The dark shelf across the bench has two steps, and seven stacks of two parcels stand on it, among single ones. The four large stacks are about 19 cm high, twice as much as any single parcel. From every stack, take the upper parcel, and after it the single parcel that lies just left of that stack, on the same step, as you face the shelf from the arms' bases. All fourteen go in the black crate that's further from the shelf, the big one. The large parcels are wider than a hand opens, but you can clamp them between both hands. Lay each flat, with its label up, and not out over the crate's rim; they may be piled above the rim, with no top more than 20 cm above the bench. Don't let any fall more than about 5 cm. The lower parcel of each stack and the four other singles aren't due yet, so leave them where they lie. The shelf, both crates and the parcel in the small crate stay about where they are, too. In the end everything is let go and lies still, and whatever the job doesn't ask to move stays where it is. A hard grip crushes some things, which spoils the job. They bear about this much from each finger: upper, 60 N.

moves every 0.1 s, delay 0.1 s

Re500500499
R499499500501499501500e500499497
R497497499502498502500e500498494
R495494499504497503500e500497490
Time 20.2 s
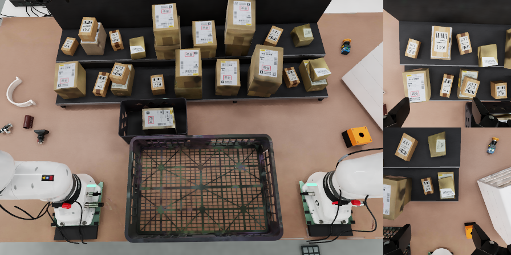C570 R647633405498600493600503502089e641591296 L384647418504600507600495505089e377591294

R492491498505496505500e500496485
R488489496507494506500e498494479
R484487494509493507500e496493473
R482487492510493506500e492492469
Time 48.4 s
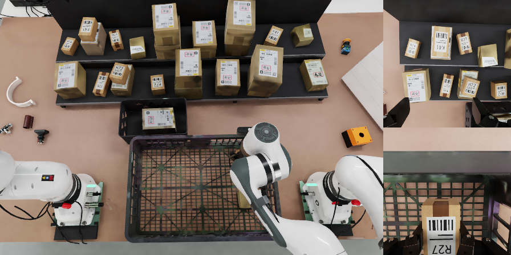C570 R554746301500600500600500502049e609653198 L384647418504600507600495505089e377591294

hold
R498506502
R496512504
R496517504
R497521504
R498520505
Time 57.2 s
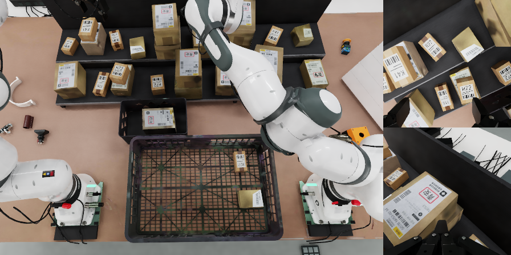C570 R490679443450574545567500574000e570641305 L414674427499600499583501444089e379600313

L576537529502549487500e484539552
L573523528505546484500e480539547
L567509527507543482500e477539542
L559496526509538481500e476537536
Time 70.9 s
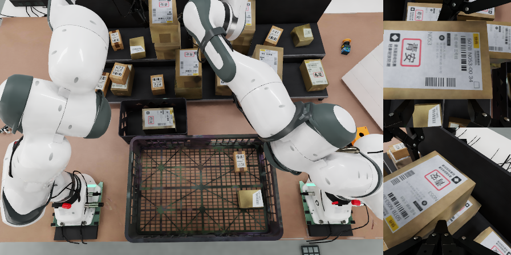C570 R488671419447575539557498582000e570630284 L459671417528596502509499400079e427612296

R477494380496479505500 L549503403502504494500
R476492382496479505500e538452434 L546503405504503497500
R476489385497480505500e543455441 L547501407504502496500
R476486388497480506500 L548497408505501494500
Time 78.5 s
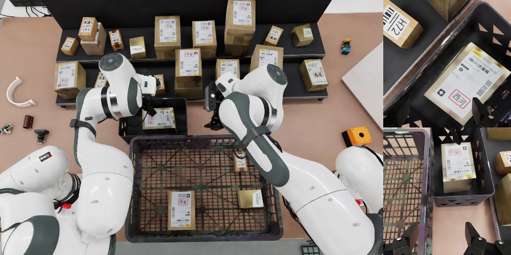C570 R513703339453588501501499600071e590621230 L450720358508600506575498433089e438630237

R492473571498495495500 L493485594500472502500
R492474572499495494500 L492485594499472502500
R493474573499495494500 L490485595498472501500
R494474573499496494500 L487486596498473502500
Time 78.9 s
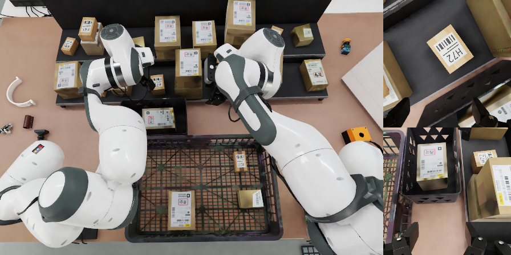C570 R514697361458591501500499600071e582618247 L444719383504600506591499459089e447630261

R495474572499496495500 L485486596498473502500
R495474571499496495500 L484487596498473502500
R496477566499496495500 L485488594497473502500
R496480561499496494500 L485490592497473503500
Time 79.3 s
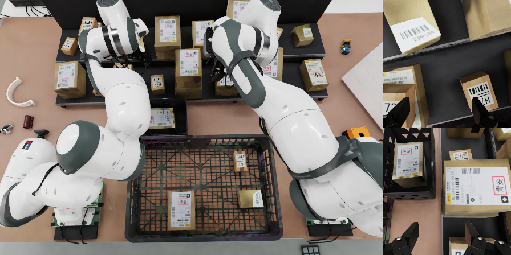C570 R516691382461592501500499600071e577619265 L438716409504600503599496487089e447633288

R495491549499496495500 L487493582497476504500
R494502539499497495500 L489496573497480506500
R494510524499497496500 L492501556498485507500
R494515513499498496500 L495504543499490507500
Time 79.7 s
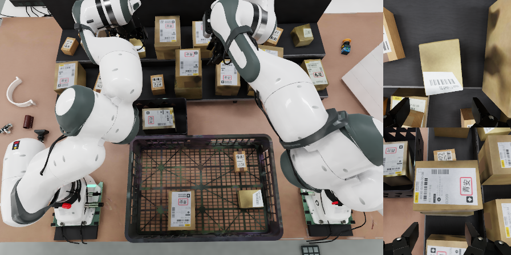C570 R516690394463593499498500600071e575620278 L434713429506600500599494511089e441636308

R495511506500498496500 L498506528500495507500
R496506505501498496500 L500506517500498506500
R496502507501498496500 L501505511500499505500
R496501507501498497500 L501504508500500505500
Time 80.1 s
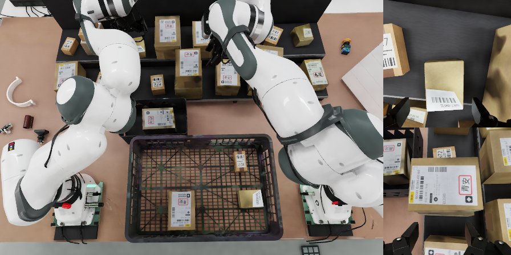C570 R515693394463593498498501600071e574621280 L434713434504600499599496516089e438639315

R496500507501498497500 L499504508501500504500
R497500507501498497500 L498504509501500504500
R498501507501498497500 L497504508501500504500
R499502505 L497503506500500503500
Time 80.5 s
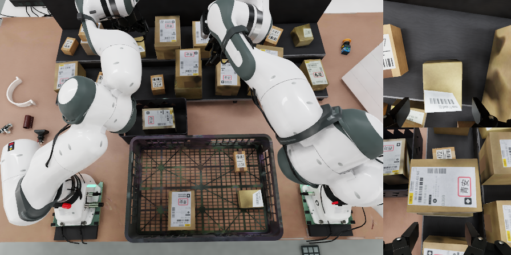C570 R514692395464593499497500600071e574622281 L434714435502600500599498516089e438640316

R500501504 L499501504
R501500501 L501500503
R500499500 L502498502
R500498498 L503498500
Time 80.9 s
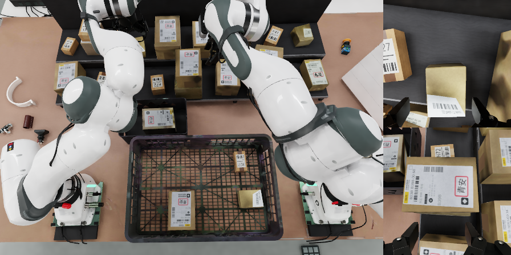C570 R514693396466594499496500600071e573623282 L433715436498600499599502515089e438643317

R500498498 L503498500
R500498498 L502499499
R500498498
R500498498
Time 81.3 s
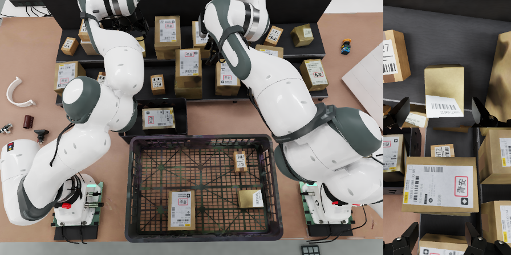C570 R514693396466594499496500600071e573623282 L434714437499600500599501516089e438643318

R500498498
R500498498
R500498498
R500498498
R500498498
R500498498
R500499498
R500500498
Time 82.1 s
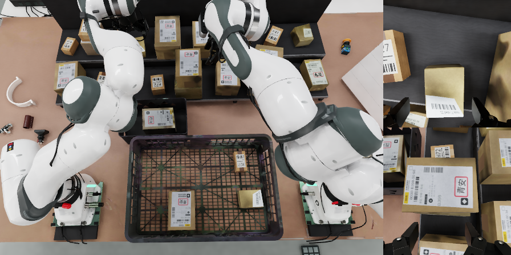C570 R514693396466594499496500600071e573623282 L433715437500600500599501516089e438643318

R501501498 L501499498
R501501498 L502499499
R501501498 L502499499
R501501499 L502499499
L502500499
L501501498
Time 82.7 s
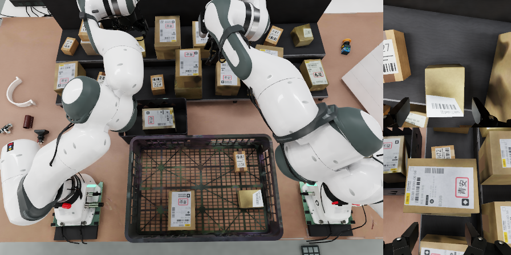C570 R514693396466594498496500600071e573623282 L433714437500600500599500516089e438643318

L501501499
hold
hold
hold
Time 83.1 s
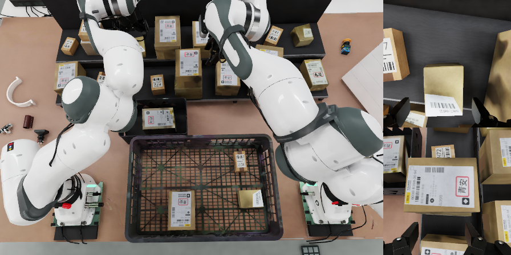C570 R514693396466594498496500600071e573623282 L434715436500600499599500516089e438643317

hold
L499509501
L498519502
L498530502
L498538503
L497537504
L496533505502500503500
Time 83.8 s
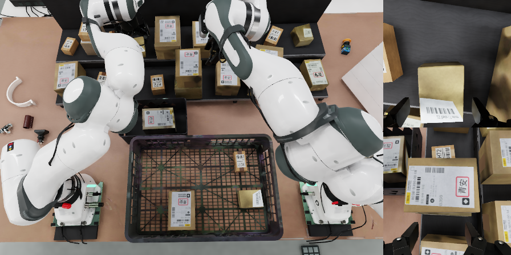C570 R514693396466594498496500600071e573623282 L435723435503600498599497516089e439644317

L495522506502500503477
L495513506503501504477
L495507506503501503477
L496504506502501503493
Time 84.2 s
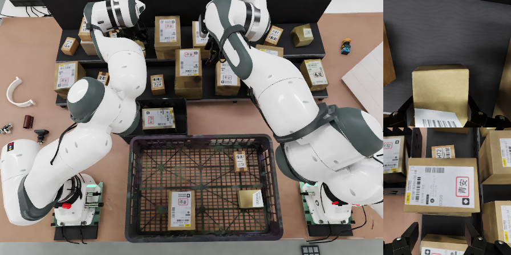C570 R514693396466594498496500600071e573623282 L435727435502600498599498516066e440646317

L496504506502501503500
L496504506502500503500
L496504506502500503500
L496504505502500503500
L496503504
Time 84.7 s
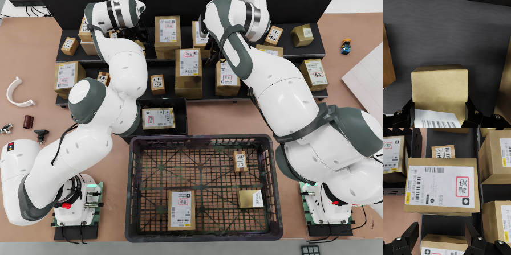C570 R514693396466594498496500600071e573623282 L434728436501600499599499516066e440647317

L497503503
L497502502
L498501501500500500460
L499501500499500500460
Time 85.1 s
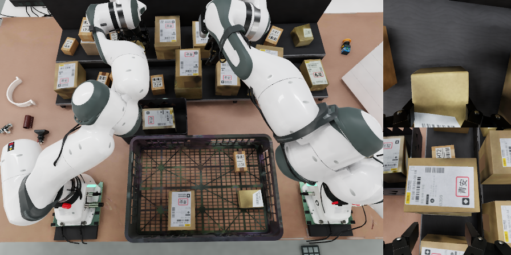C570 R514693396466594498496500600071e573623282 L434729436499600501599501516065e441648317

L500490498499500499460
L500482497499500499460
L501463489499502499460
L502447481498504499460
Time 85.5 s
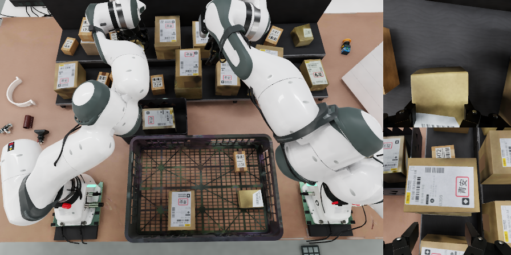C570 R514693396466594498496500600071e573623282 L433726437499600502599501516062e441648316

L508443461498510499490
L512446443497515498490
L513463422496520498490
L514479408495524498490
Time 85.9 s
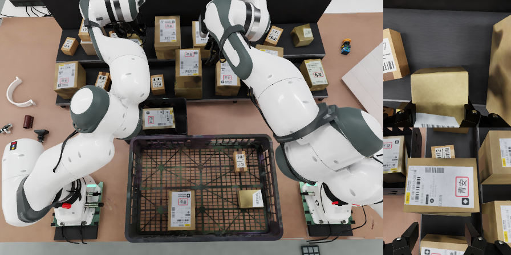C570 R514693396466594498496500600071e573623282 L436711430498600504600502502062e445643306

L512495399495526498490
L510504397496527499490
L507509398496527499490
L505511398496527500490
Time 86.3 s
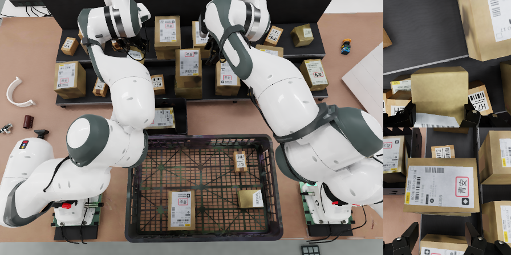C570 R514693396466594498496500600071e573623282 L442708405500600504597501474062e449636282

L504511399496528500490
L503512401495528500490
L501513402495528501490
L499514403495528501490
